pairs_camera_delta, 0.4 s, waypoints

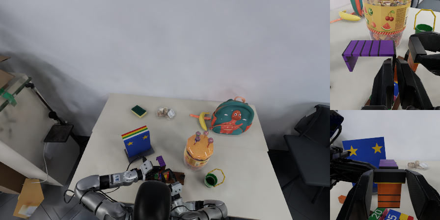R 6 320 866, -36 -85 38, 90 -22 36, 36. L -28 308 889, 87 -10 49, 41 70 -59, 4. Camera 1030, 3 -64 -77

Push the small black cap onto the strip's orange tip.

R: position x=+0 y=+1 z=+0 rotation rx=+0.1 ry=+0.2 rz=+0.0 grip=+16 | L: grip=-4
